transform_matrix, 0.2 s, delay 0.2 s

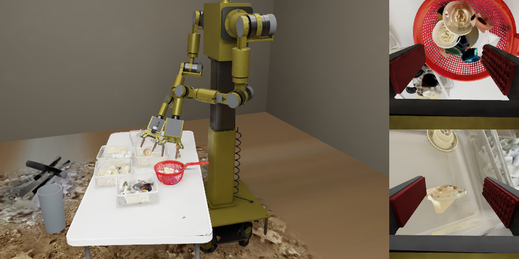R 460 -48 63, 48 50 -72, 88 -34 34, 67. L 381 265 136, 23 20 -95, -94 31 -16, 66. Base. Camera 670 1882 884, -24 -91 -34, -97 25 0
right matrix: 0.076 0.876 0.475 0.460 0.792 -0.343 0.505 -0.048 0.605 0.338 -0.721 0.063; gripper: 0.067
left matrix: -0.263 -0.938 0.228 0.381 -0.929 0.310 0.204 0.265 -0.261 -0.158 -0.952 0.136; gripper: 0.066
base: 0.000 0.000 0.000

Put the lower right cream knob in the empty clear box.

right matrix: 0.010 0.874 0.486 0.421 0.735 -0.336 0.589 -0.067 0.678 0.351 -0.646 0.116; gripper: 0.069
left matrix: -0.262 -0.938 0.228 0.381 -0.929 0.309 0.203 0.265 -0.261 -0.159 -0.952 0.136
